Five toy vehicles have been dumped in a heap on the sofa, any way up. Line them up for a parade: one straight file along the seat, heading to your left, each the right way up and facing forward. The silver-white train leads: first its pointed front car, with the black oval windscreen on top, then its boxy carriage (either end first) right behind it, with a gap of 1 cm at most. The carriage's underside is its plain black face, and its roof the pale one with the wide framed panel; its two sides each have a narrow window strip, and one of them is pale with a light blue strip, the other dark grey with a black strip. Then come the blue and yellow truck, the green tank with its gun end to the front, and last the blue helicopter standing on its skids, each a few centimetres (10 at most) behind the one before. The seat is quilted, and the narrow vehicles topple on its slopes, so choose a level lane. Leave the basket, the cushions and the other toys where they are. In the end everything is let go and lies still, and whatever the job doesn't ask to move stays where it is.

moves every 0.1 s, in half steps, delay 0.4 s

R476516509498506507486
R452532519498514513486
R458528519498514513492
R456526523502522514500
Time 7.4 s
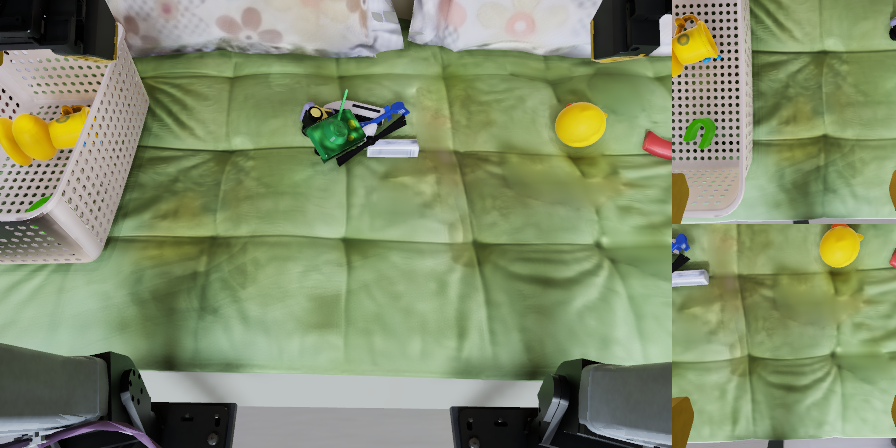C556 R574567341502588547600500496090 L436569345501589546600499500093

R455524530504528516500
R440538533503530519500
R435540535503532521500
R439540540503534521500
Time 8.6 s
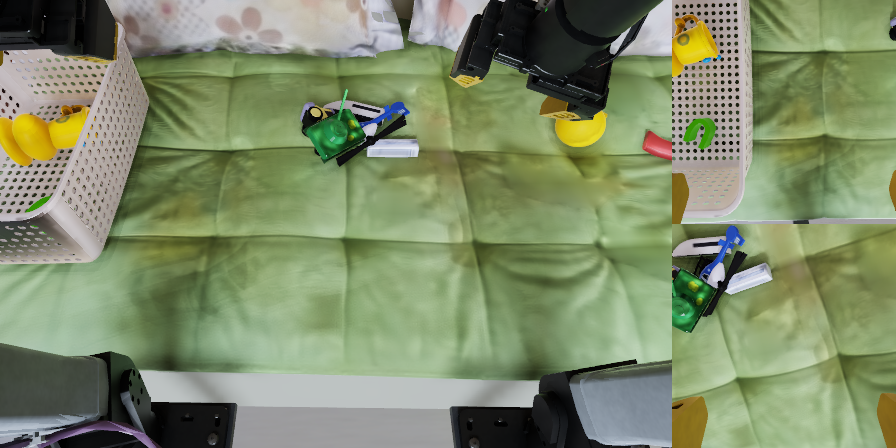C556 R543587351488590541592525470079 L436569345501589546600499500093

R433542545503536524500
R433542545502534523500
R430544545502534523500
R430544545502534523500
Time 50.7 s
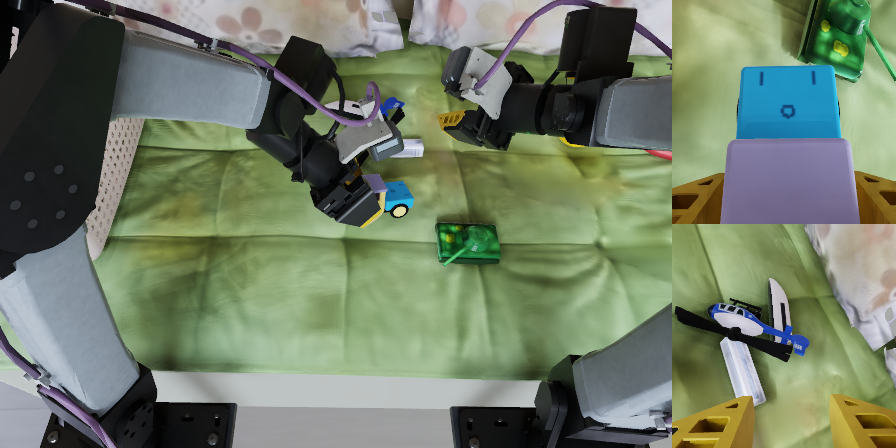C556 R539610374435548560540454580030 L514632342567574497518480404050

R491510517455522525500 L509532483530520486500
R492512515452524525500 L517510501525514486500
R494512514452524525500 L517500506519510488500
R492512512452524525500 L514496503513508491500
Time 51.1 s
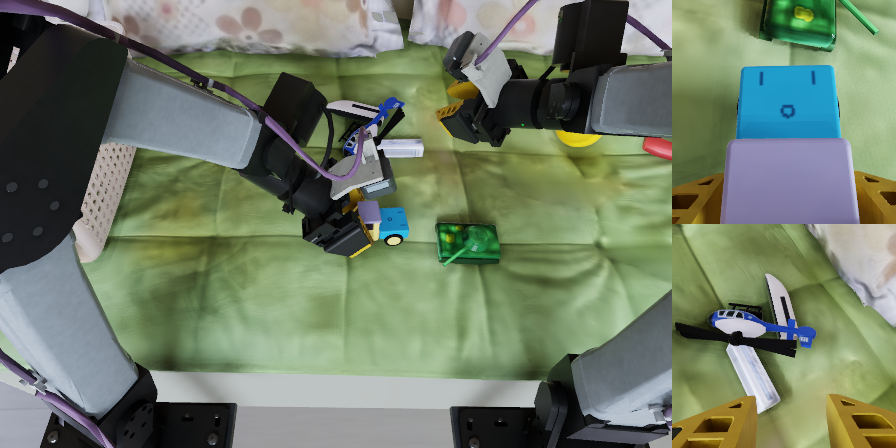C556 R539611377437551558552473581029 L513638337570572497505491401050

R491514511452524525500 L510496499509506492500
R490514512452522525500 L509500495506506495500
R490514512452522525500 L506500492503506494500
R490512512452522525500 L505502493502504496500
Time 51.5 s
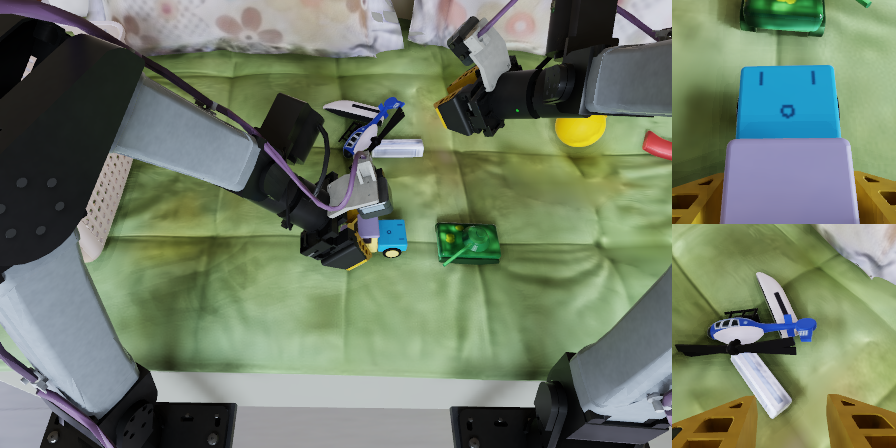C556 R539612380437555555563493578029 L514639338572570500502498400050

R490512509454524526500 L503502494
R488512508452524528500
R488512508452522528500
R488510511452522528500
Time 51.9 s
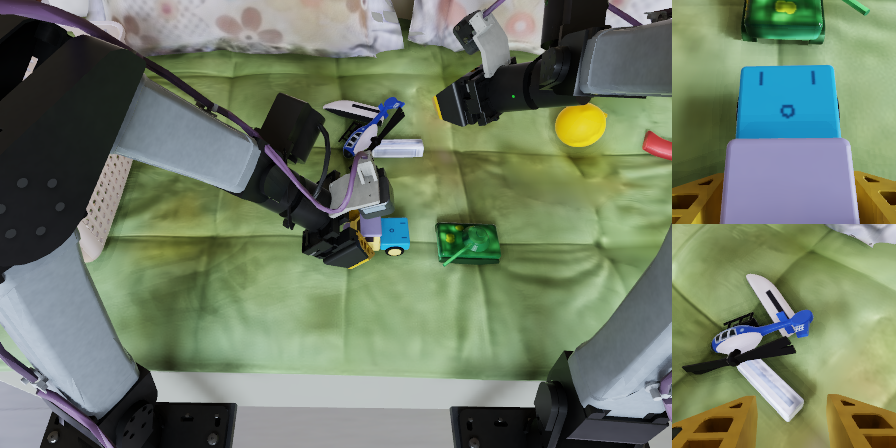C556 R540614383437558551571517568029 L515639338573568500500500400050

R488508511452522528500
R487508506452522528500
R487508506451520529500
R487510504452520530500
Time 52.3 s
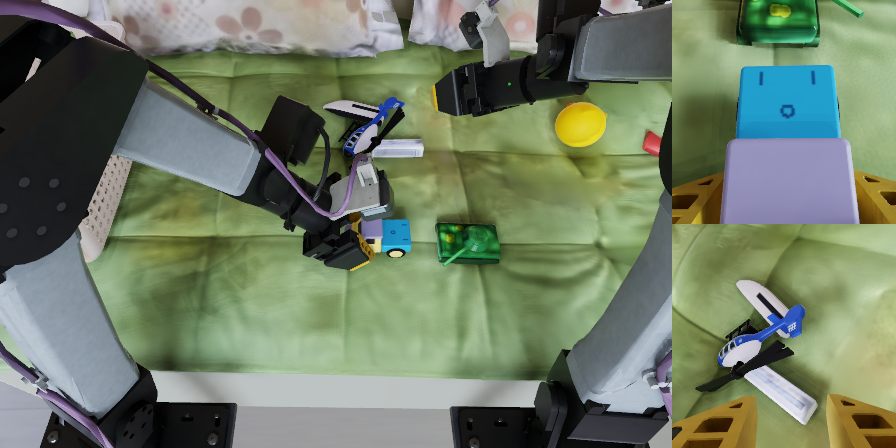C556 R540616387437561548576538552029 L515639338574567500500501400050

R486508505450520532500
R484508504450520532500
R486506505450520532500
R487506504452522533500
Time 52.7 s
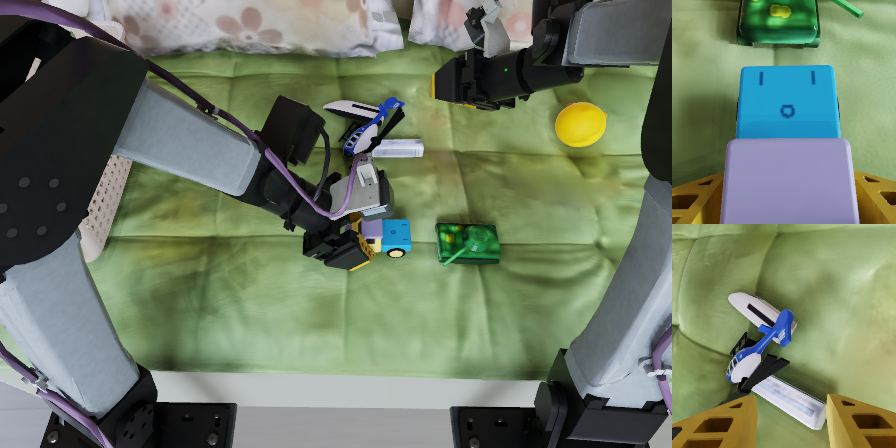C556 R539618390435563543576558530029 L515639338574567500500501400050

R489506502450522532500
R490504498463514525500
R487502498472510520500
R485504495479506516500
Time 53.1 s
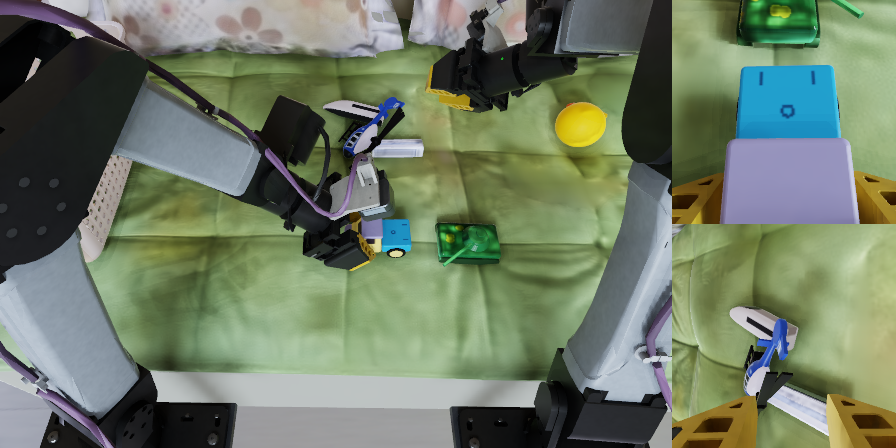C556 R539620393433563538571569510029 L515639338574567500500501400050

R482504498481504515500
R479506500482502513500
R476506503485502513500
R479502498487500512500
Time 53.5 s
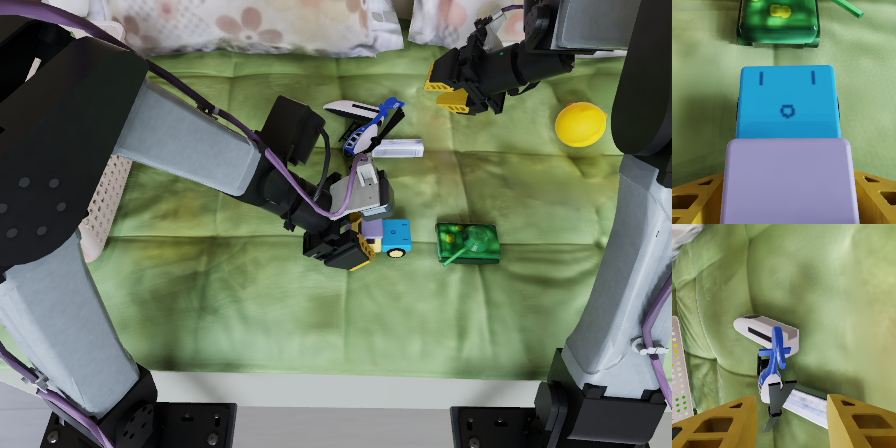C556 R538621395431563536565576493029 L515639338574567500500501400050

R480498496491498511500
R482494498495496507500
R483494496498494507500
R483494496498494507500
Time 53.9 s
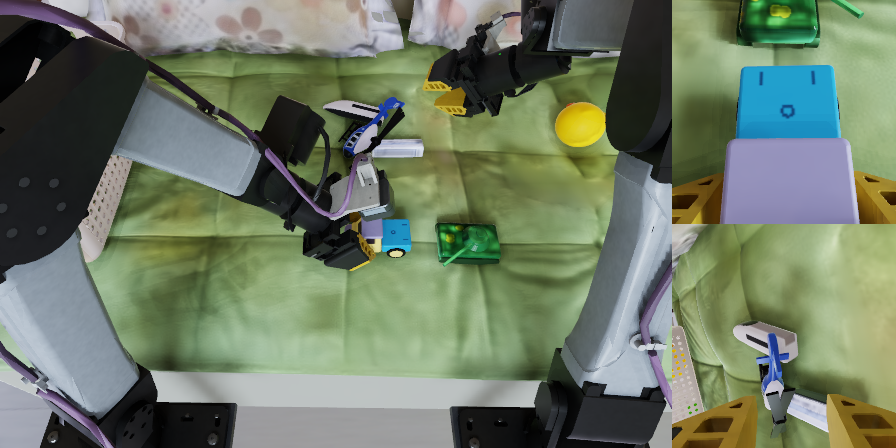C556 R538623396430563535562577485029 L515639338574567500500501400050

R482494495498492507500
R485496495497494506500
R486498494497496503500
R492500494
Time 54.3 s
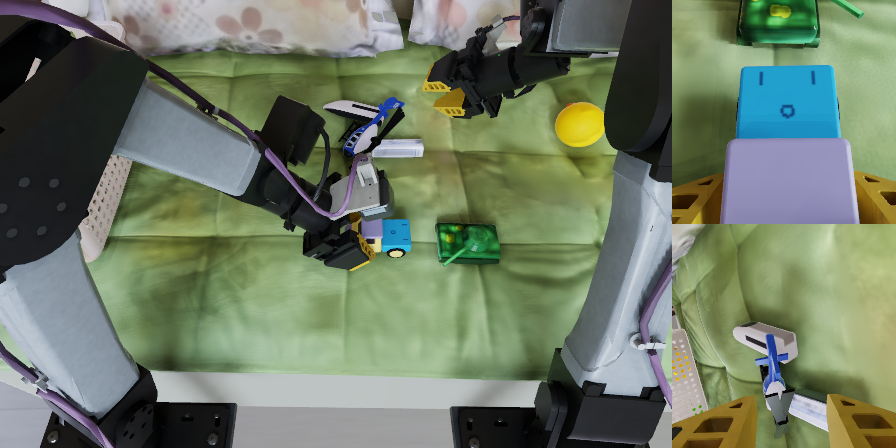C556 R538623396430562535561577485029 L515639338574567500500501400050

R497502494
hold
hold
hold
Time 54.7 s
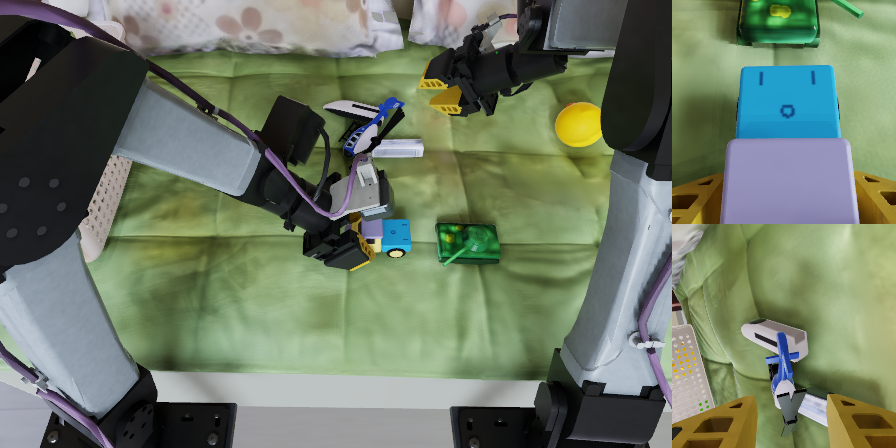C556 R536622395428561533560579485029 L515639338574567500500501400050

hold
L499506499
L499510499
L500514500
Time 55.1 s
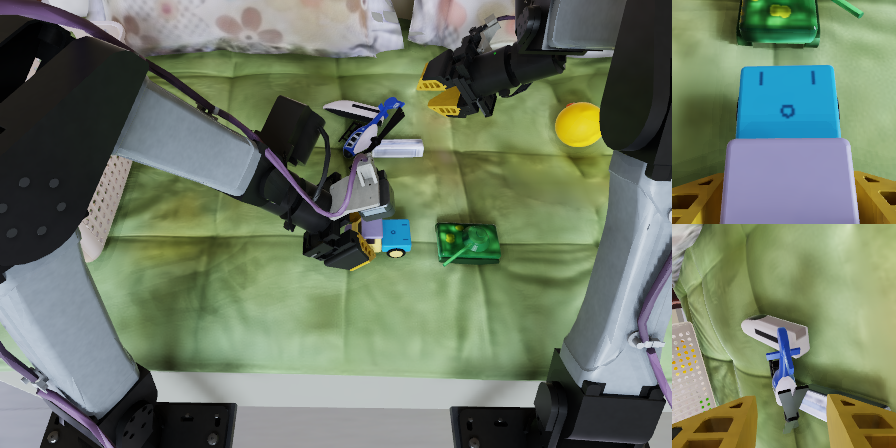C556 R536622395428561532560579485029 L515639337574568500500500400050

L501514504503498500500
L502506509
L504500510507498499500
L505496512507498499514
L505498512506498497514
L505498512506498497509
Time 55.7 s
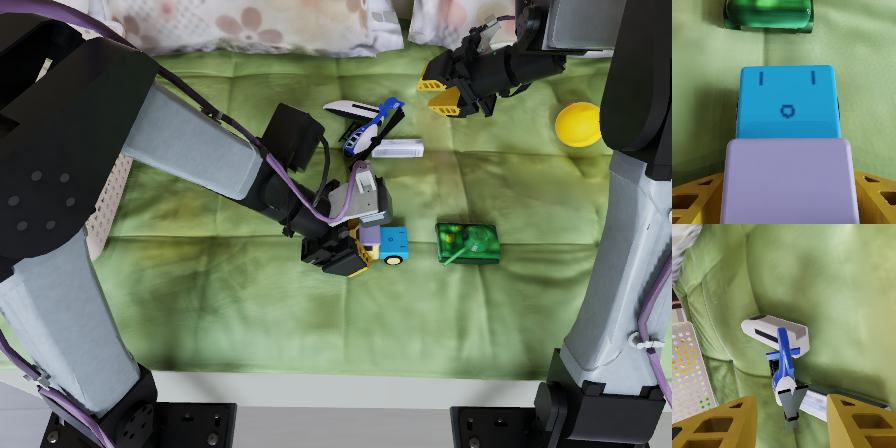C556 R536622395428561532560579485029 L514642336573568498500498400050

L504498510506498497500
L502498509
L500500506
L488480505
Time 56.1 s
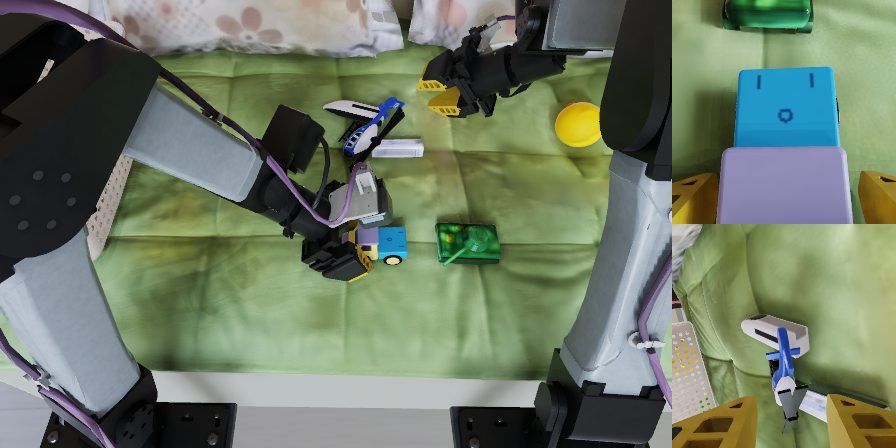C556 R536622395428561532560579485029 L515641337573568499500499400063

L476460503
L455426504500494503500
L437392506498490504500
L430384515497478506500
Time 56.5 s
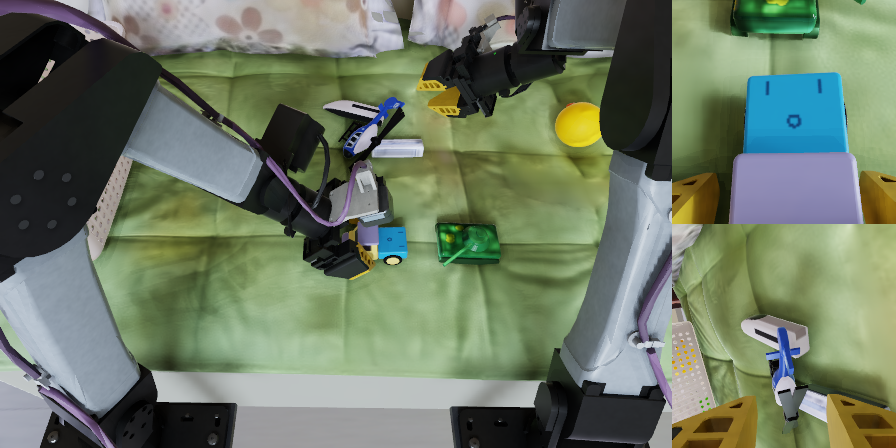C556 R536622395428561532560579485029 L515641337574567500500501400063

L430398518493470507500
L429422514485462511500
L427434512480456513500
L426432516481452515500
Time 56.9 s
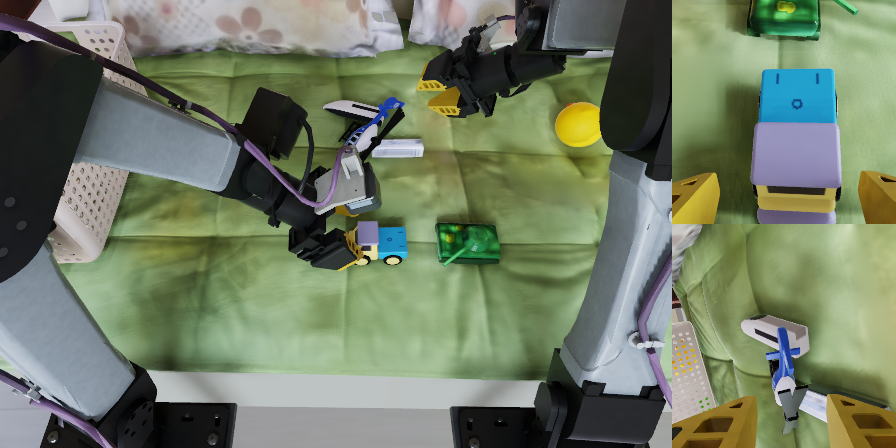C556 R536622395428561532560579485029 L507628340574567508508502400063

L427426521482450513500
L425424522485448513500
L424426521482448513500
L424426518482448513500
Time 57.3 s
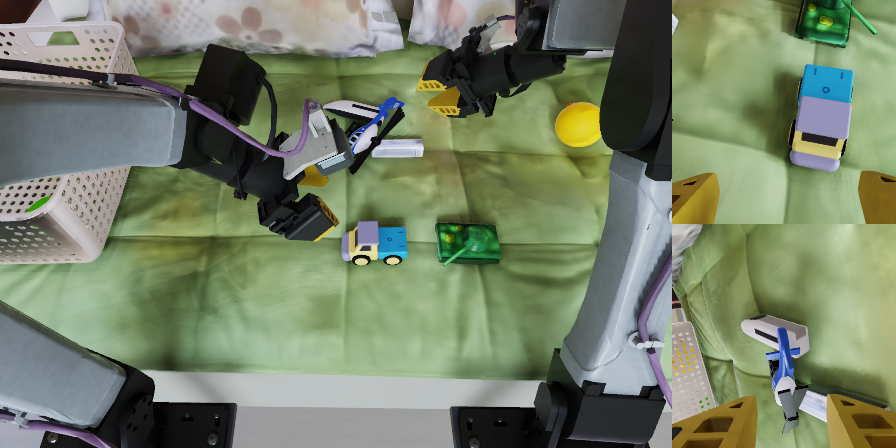C556 R536622395428561532560579485029 L499620343569571516526496403063

L423426516482448513500
L422426512484448515500
L420426511485446513500
L419426509485446513500
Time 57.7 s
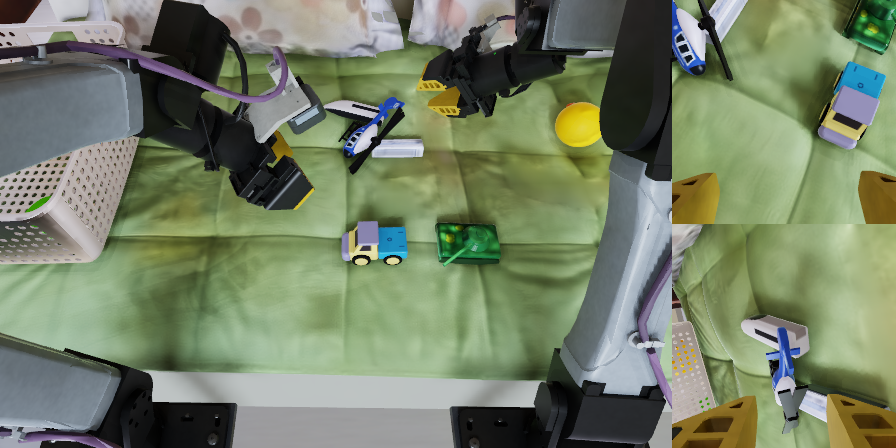C556 R536622395428561532560579485029 L489611348559576527549493413063

L418424508485446513500
L419424506485446513500
L419426506485446513500
L419436503481446515500
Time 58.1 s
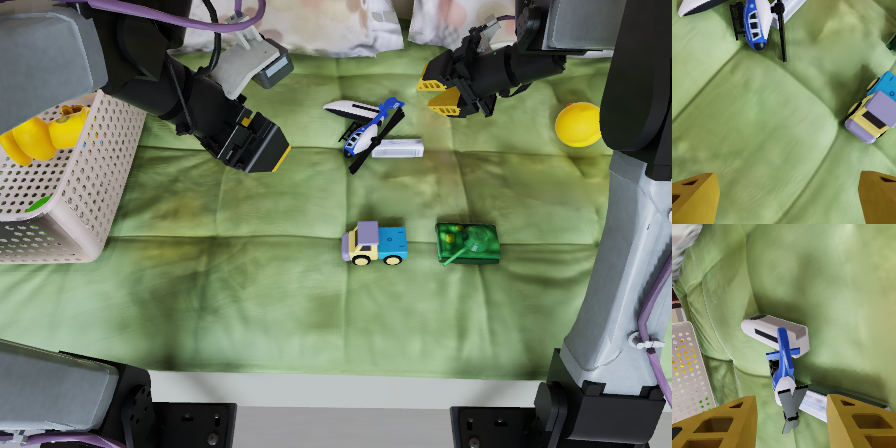C556 R536622395428561532560579485029 L478601354546581536571490431063

L416444503478446515500
L426456499480452513500
L434464493481458512500
L454476485484472509500
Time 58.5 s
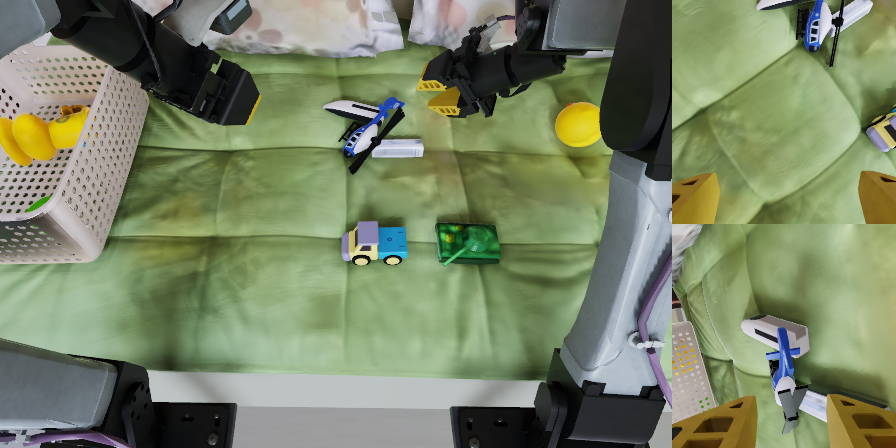C556 R536622395428561532560579485029 L469590358534584543585492448063

L467486481488482508500
L477492481491490505500
L481492482494492505500
L482490486497494506500
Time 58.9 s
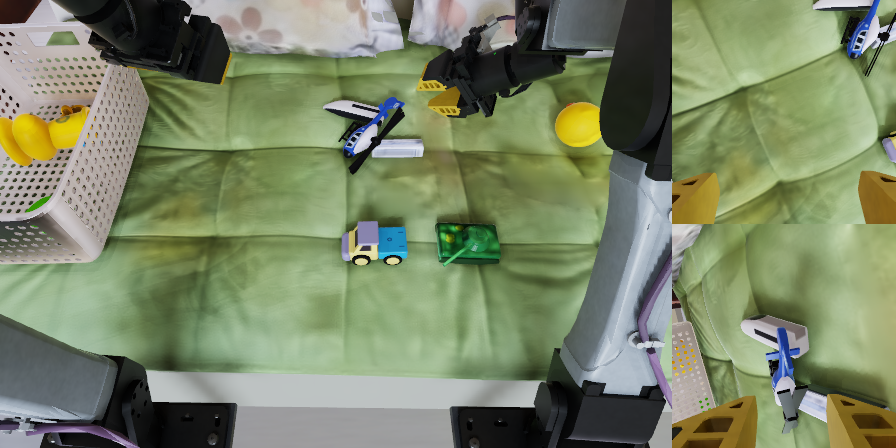C556 R536622395428561532560579485029 L461584361522588543594492466063

L482488489498494504500
L486488491
L490488495
L496492496
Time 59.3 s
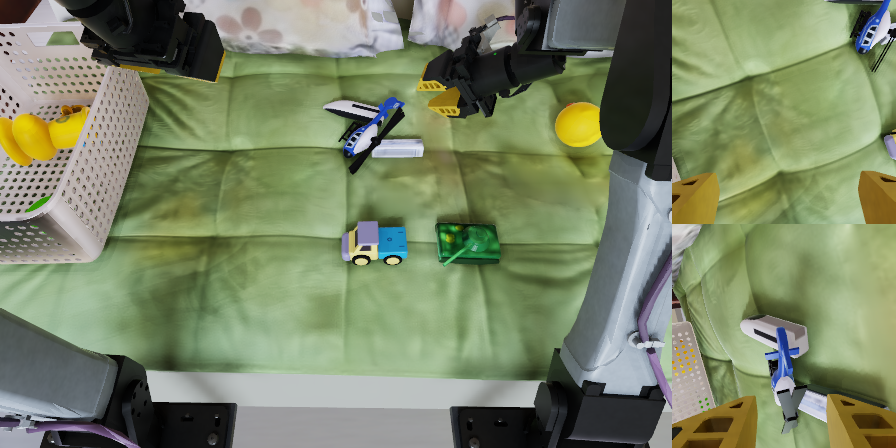C556 R536623395428561532560579485029 L460584359520589540595493470063

L499492496
L500494497
L500494500
L500492500
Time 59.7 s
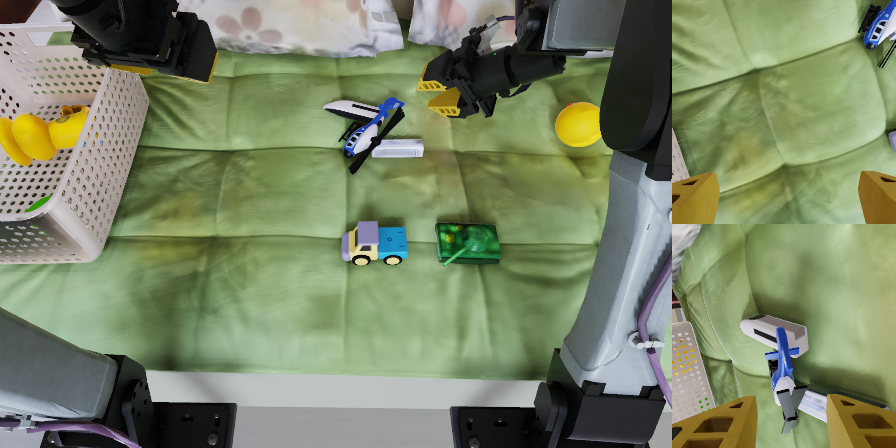C556 R536623395428561532560579485029 L458584358518590539596493471063

L500492500
L500494500
L501494499
hold
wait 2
